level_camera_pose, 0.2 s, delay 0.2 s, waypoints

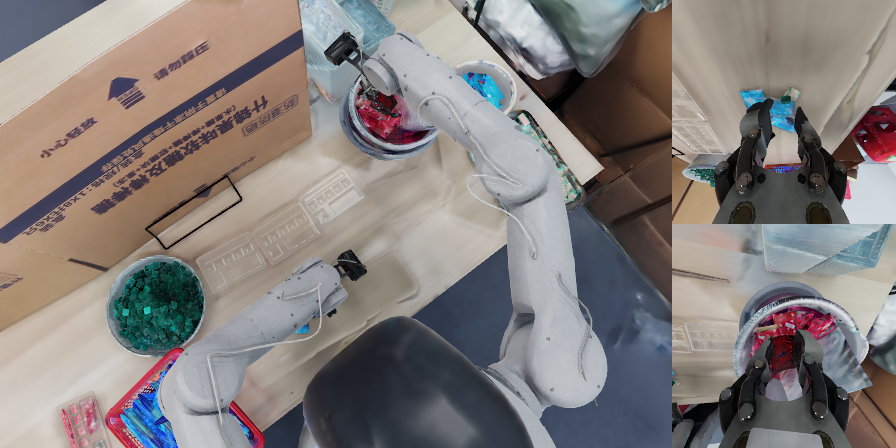R 81 1078 607, -12 94 33, 69 -16 70, 29. L -34 1258 135, 0 100 0, 60 0 -80, 27. Camera 1306, 0 97 25, 100 0 0
R520769402488594533569484570029 L491814284500600500560500420027

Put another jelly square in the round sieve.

R520771401488594532569484571000 L492815284500600500560500420028
